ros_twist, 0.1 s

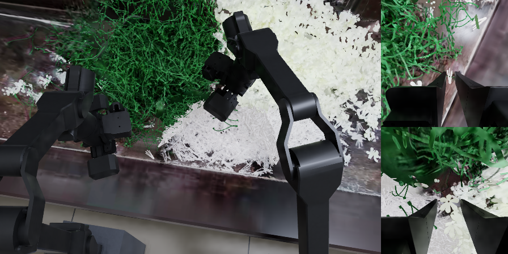R 424 -32 23, 5 14 -99, 89 -45 -2, 37. L 258 231 18, 11 -19 -98, -93 -37 -3, 14. Camera 2 1 817, 38 6 -92, 15 -99 0

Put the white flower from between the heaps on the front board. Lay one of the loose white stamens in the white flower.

right_twist: {linear: {x: 0.000, y: 0.000, z: 0.000}, angular: {x: 0.01, y: 0.00, z: 0.03}}
right_gripper: {position: 0.038}
left_twist: {linear: {x: 0.004, y: -0.004, z: -0.018}, angular: {x: 0.00, y: 0.00, z: 0.00}}
left_gripper: {position: 0.015}
